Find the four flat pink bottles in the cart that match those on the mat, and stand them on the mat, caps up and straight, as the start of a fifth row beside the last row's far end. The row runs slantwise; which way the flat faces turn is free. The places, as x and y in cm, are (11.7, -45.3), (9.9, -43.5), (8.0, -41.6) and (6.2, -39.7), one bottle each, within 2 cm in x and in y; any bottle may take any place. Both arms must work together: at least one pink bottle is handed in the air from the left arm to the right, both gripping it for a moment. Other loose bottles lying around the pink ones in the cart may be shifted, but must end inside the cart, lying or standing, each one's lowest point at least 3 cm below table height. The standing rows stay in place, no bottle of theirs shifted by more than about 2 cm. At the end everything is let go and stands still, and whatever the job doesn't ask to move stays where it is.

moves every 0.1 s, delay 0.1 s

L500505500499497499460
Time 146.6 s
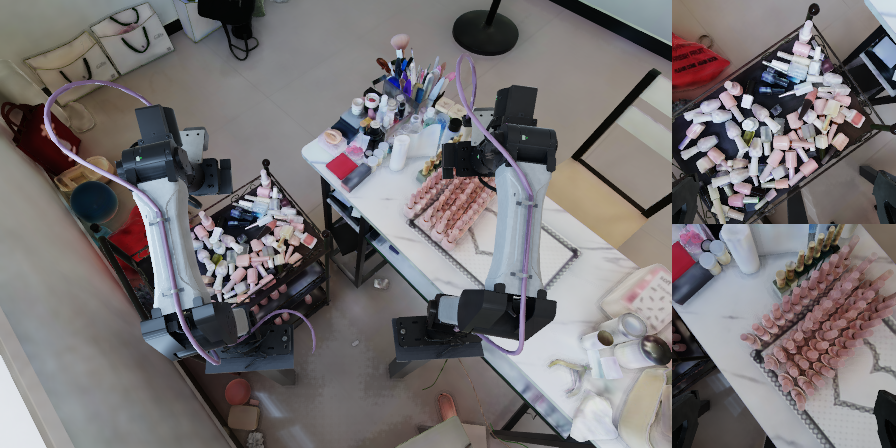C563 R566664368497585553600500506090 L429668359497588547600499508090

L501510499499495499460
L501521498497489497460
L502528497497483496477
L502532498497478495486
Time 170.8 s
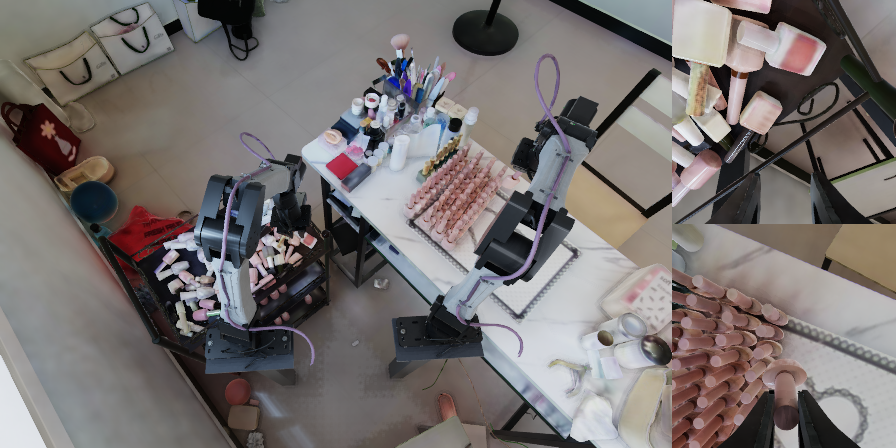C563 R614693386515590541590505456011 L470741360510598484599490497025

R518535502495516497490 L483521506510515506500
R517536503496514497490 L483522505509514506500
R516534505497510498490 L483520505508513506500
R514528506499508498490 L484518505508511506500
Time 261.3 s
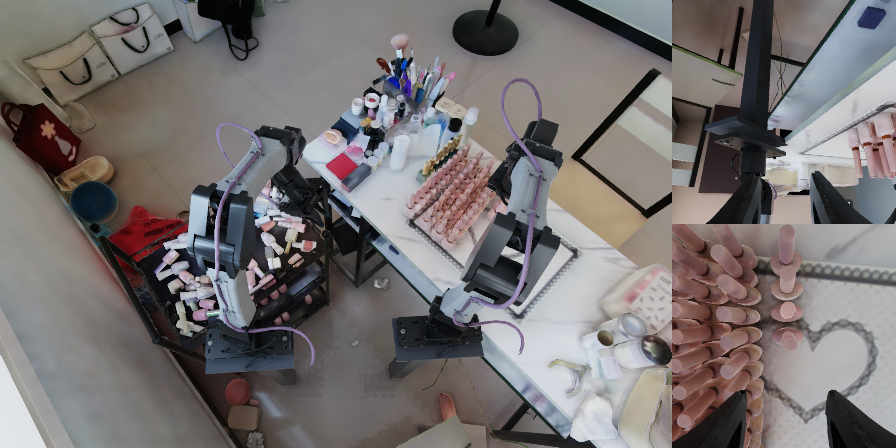C563 R603700371526593527574499433040 L491706355553579470547502588025

R496489495
R498488497
R498488499
R499488499503500498500
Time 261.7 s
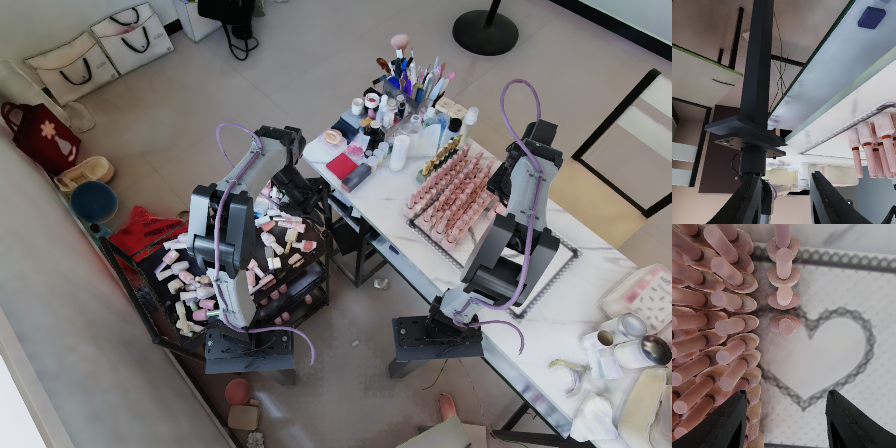C563 R602700369525594524574498433040 L491706355553579470547502588025

R499488499503500498500
R499488499503500499500
R499489500
R499489500
R499489500
R499489500
R499489500
R499489500
R499490500
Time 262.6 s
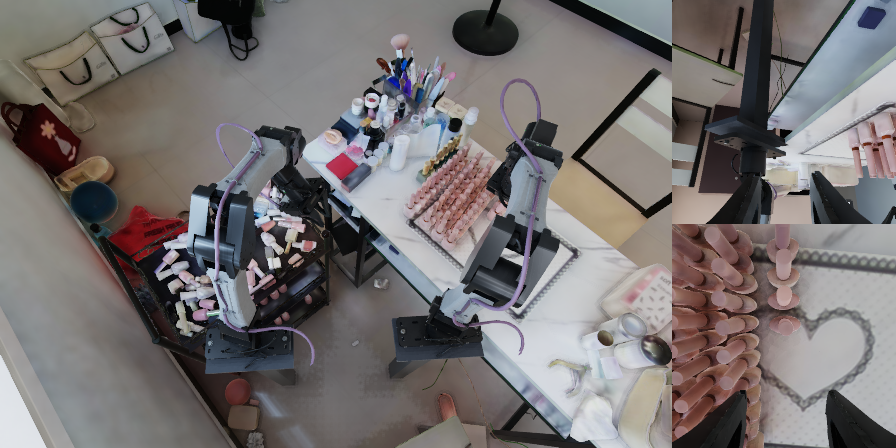C563 R602700369525594525574498433040 L491706355553579470547502588025

R499492500
R499496500
hold
hold
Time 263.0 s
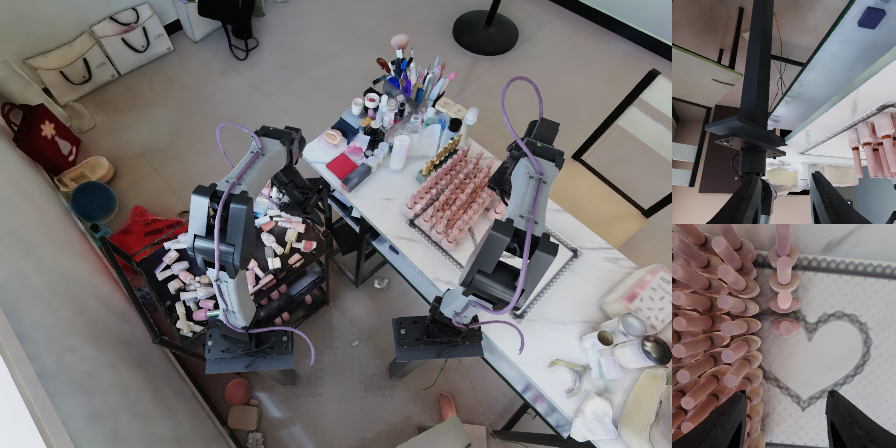C563 R602697369526593527574499433040 L491706355553579470547502588025

hold
hold
hold
hold
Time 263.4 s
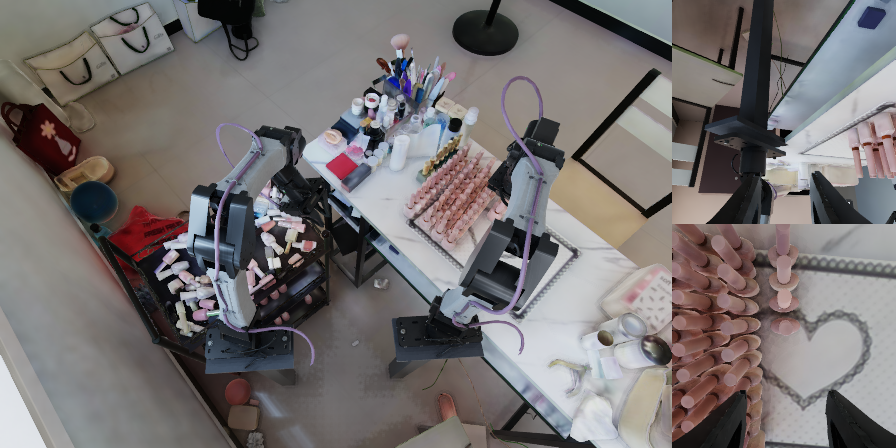C563 R602697369526593527574498433040 L491706355553579470547502588025

hold
hold
hold
hold
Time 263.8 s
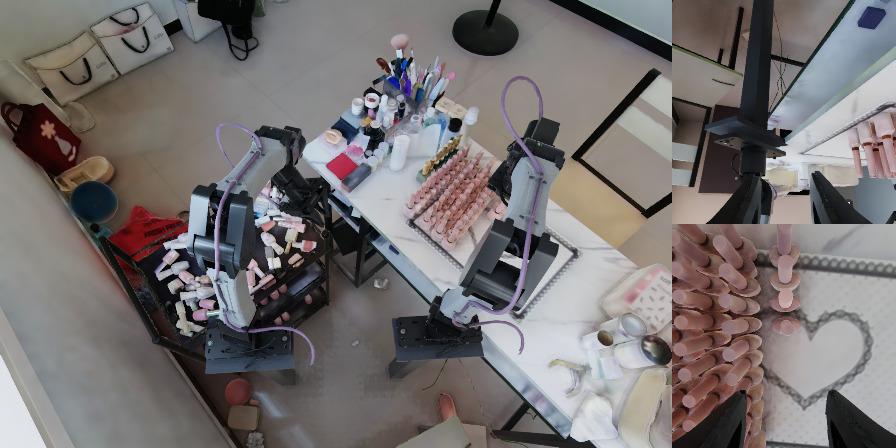C563 R602697369526593527574499433040 L491706355553579470547502588025

hold
hold
hold
hold
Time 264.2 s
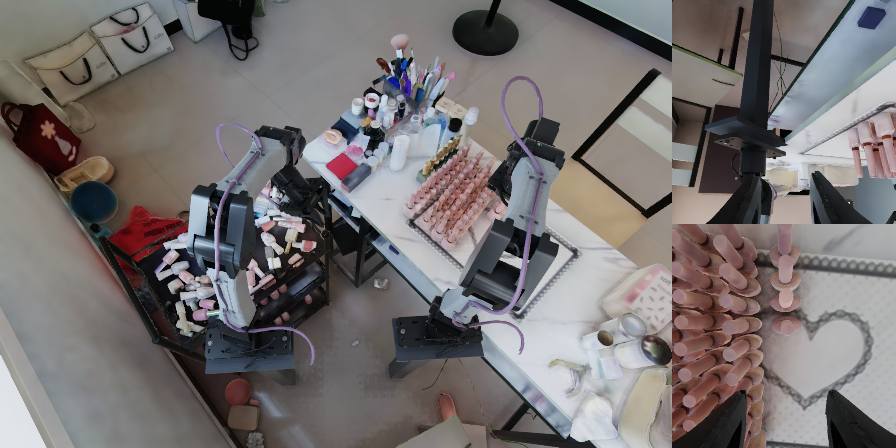C563 R602697369526593527574499433040 L491706355553579470547502588025

done
